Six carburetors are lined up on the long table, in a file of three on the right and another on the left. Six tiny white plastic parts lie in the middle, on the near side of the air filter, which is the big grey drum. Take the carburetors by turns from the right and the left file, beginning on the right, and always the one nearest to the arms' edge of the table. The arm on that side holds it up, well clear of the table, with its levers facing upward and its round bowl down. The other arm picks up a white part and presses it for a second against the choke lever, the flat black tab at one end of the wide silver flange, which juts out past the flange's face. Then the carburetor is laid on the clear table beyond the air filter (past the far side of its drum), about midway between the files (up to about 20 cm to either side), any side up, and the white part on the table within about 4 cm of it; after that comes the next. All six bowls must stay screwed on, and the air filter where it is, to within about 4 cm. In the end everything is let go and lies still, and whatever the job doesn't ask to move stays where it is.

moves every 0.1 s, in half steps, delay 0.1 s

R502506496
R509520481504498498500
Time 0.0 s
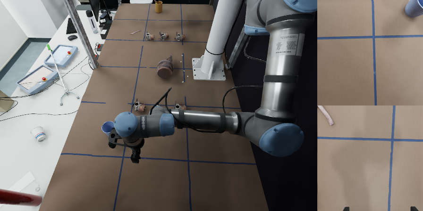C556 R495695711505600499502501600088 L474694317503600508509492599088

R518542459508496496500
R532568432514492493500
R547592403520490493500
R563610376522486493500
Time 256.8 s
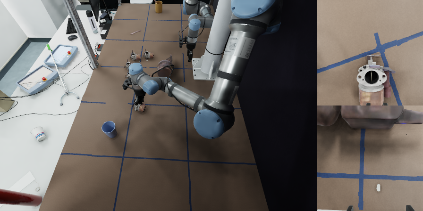C556 R561735530500600500502500600079 L467732414500600500540500592021

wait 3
R500506500500500500460 L500506498500502500540
R498514502500500500460 L500514498500502500540
R496524502500498500460 L500526500500502500540
R494534504 L498534502500502500540
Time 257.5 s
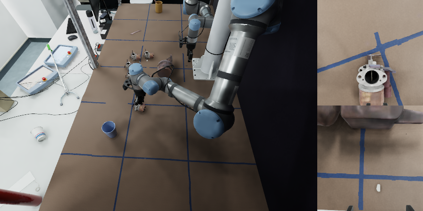C556 R561736530500600500502500600073 L467733414500600500540500592028

R494534504500496500460 L498534502500500500540
R494536502500498500472 L498536504500500502537
R496536502500498500483 L498536504500500502527
R498536500500498500483 L498536504500500502527
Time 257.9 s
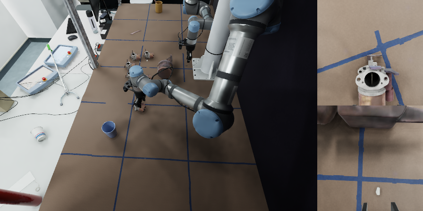C556 R560740530500600500501500600034 L467737413500600500541500591067

R498536500500500500490 L498534504500500500515
R500534500 L498532502
R500532500 L498530502
R500528500 L498528502
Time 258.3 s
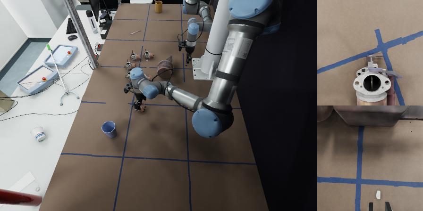C556 R560744530500600500500500600021 L467742414500600500540500591088

R500524500 L498522502
R500522500 L498520502
R500520500 L498518504
R500518500 L498516504
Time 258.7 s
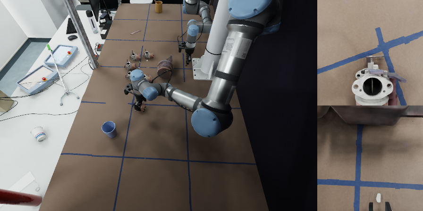C556 R560747530500600500500500600021 L467745414500600500540500591088

R502518500 L498516504
R502516500 L498514502
R502516500 L500514502
R502514500 L500512502
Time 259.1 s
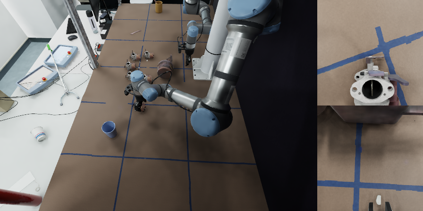C556 R560749530500600500500500600021 L467747414500600500540500591088

R500512500 L500510502
R500510500 L498508502
R500510500 L498508502
R500510500 L498508502
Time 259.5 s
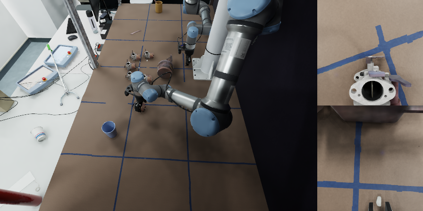C556 R560750531500600500500500600021 L467748414500600500540500591088

R500510500 L498508504
R500508500 L498508504
R500508500 L498506504
R500508500 L498506502
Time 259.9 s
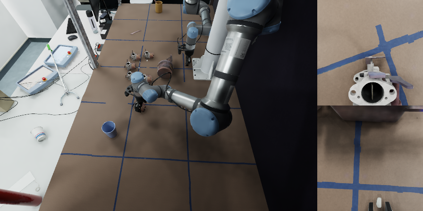C556 R560751531500600500500500600021 L467749414500600500540500591088

R500510500 L498506502
R502510500 L498508502
R502510500 L498508502
R502510500 L498508502
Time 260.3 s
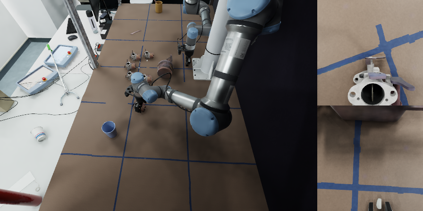C556 R560752531500600500500500600021 L467750414500600500540500591088

R502508500 L500506502
R500506500 L500502504
L500500504
L498500504
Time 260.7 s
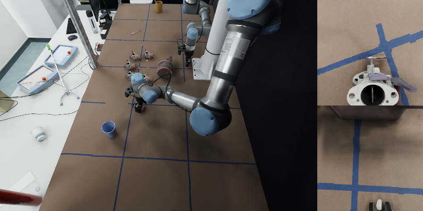C556 R560753531500600500500500600021 L467751414500600500540500591088

hold
hold
hold
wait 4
R500498500500500500479 L500500498500500500460
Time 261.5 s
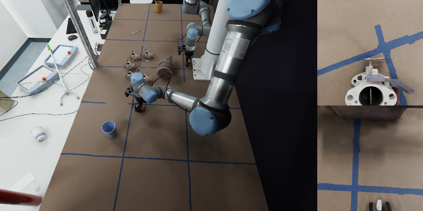C556 R560753531500600500500500600021 L466751414500600500541500591088

R500498500500500500479 L500500498500500500460
R500498500500500500479 L500498498500500500460
R500498500
R500498498500500500491 L502498498500500500460
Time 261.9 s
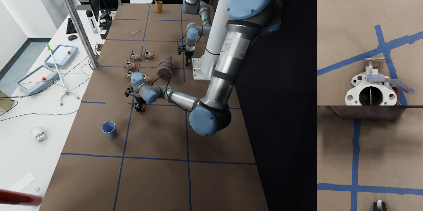C556 R560753531500600500500500600008 L466751414500600500541500591070

R500500498500500500493 L502498498500500500460
R500500498500500500493 L500498498500500500460
R500500498500500500493 L500498500500500500460
hold
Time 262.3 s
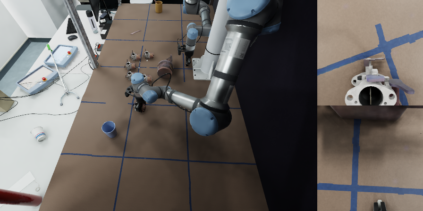C556 R560753531500600500500500600007 L467751414500600500541500591066

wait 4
R500476502 L500488502
R500452500 L500474502
R500406500500502500493 L500450502502504504490
R500368500498506500493 L500430500502506508490
R500344500498512500493 L500418508507518518490
R500332500498518500493 L501410516512528527490
